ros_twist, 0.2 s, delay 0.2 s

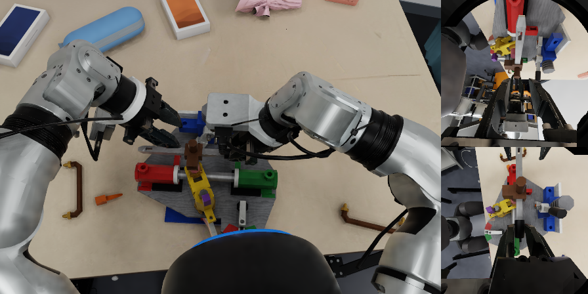R 295 -28 180, 7 49 -87, 99 -17 -1, 17. L 315 58 221, -10 -56 -82, 99 -13 -3, 32. Camera 37 23 696, 46 -5 -89, -11 -99 0

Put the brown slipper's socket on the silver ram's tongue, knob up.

right_twist: {linear: {x: 0.000, y: 0.000, z: 0.000}, angular: {x: 0.00, y: 0.00, z: 0.00}}
right_gripper: {position: 0.000}
left_twist: {linear: {x: 0.001, y: 0.003, z: 0.000}, angular: {x: -0.01, y: 0.01, z: 0.01}}
left_gripper: {position: 0.031}
